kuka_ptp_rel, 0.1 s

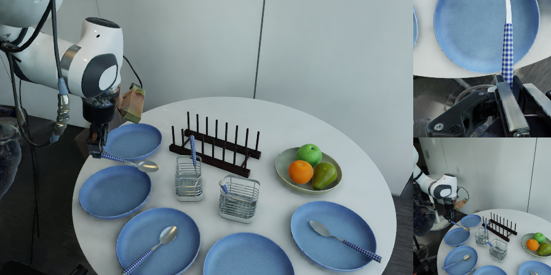R joints 16 16 11 -128 17 142 -106, 467 272 189, -11 19 -98, -88 -48 1, 14. Camera 10 -251 710, 73 33 -60, 41 -91 0

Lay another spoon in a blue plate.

PTP_REL {A1 1.29, A2 0.87, A3 -0.09, A4 -0.20, A5 -1.40, A6 1.32, A7 0.81}
GRIP(0.0)
